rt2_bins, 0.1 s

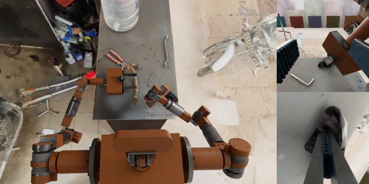R 417 -178 30, 37 -43 -82, 53 -63 57, 0. L 441 18 211, 0 -100 0, -100 0 0, 70. Camera -9 14 1246, 34 -2 -94, -2 -100 1

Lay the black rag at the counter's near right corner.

0 128 128 128 128 128 128 255 128 128 128 128 128 128 54
